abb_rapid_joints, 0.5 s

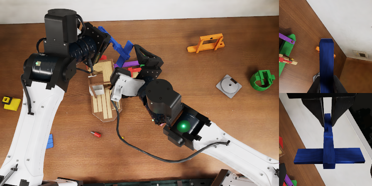R joints 50 78 60 9 24 -50, 340 43 353, 90 41 -17, 37 -47 80, 95. L joints -12 88 95 -44 18 -67, 415 109 359, 67 -46 -58, 37 -46 80, 13. Camera 19 32 914, 37 -2 -93, -4 -100 0
T_ROB_R: MoveAbsJ [49.6,78.3,60.0,8.6,24.2,-50.0], vmax, fine, tool0;
T_ROB_R: g_MoveTo 94.8;
T_ROB_L: MoveAbsJ [-12.2,87.9,94.8,-44.1,18.0,-66.5], vmax, fine, tool0;
T_ROB_L: g_MoveTo 13.2;

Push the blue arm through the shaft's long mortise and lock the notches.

T_ROB_R: MoveAbsJ [48.3,81.4,62.3,10.4,22.2,-51.1], vmax, fine, tool0;
T_ROB_R: g_MoveTo 95.4;
T_ROB_L: MoveAbsJ [-12.2,88.3,95.0,-44.3,18.0,-66.5], vmax, fine, tool0;
T_ROB_L: g_MoveTo 0.0;
